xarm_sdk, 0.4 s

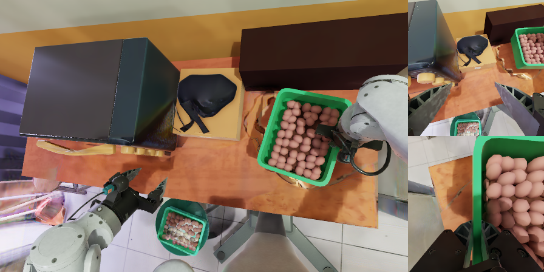R 350 -181 170, -18 6 -98, 31 95 0, 5. L 251 300 337, 54 -13 -83, -27 -96 -2, 83. Camera 290 -6 855, 13 30 -95, 3 -95 -30
right.set_servo_cartesian([350.4, -181.2, 169.6, 179.9, -10.7, 161.9])
right.set_gripper_position(49)
left.set_servo_cartesian([250.9, 299.8, 337.4, -178.4, -33.5, -16.6])
left.set_gripper_position(850)

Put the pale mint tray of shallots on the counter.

right.set_servo_cartesian([313.0, -163.1, 77.7, 177.3, -13.9, 175.4])
right.set_gripper_position(0)
